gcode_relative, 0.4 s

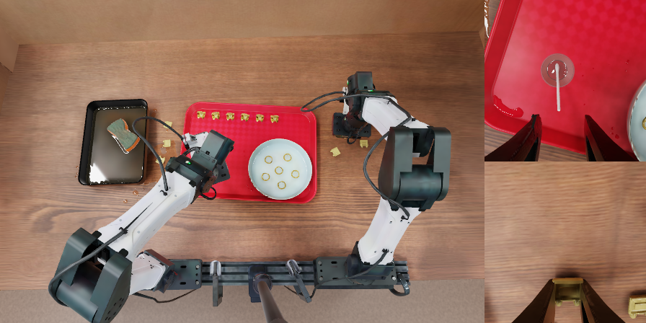R 393 -272 21, 10 -5 -99, -12 -99 3, 20. L 265 119 101, 35 -1 -94, 26 -96 11, 36. Camera 15 30 928, 31 1 -95, -2 -100 -1

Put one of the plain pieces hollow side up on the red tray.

T1 G91 G1 X0.0 Y41.1 Z90.8 A1.1 B0.4 C-0.4 S10.2
T2 G91 G1 X0.0 Y0.0 Z0.0 A0.0 B0.0 C0.0 S35.1
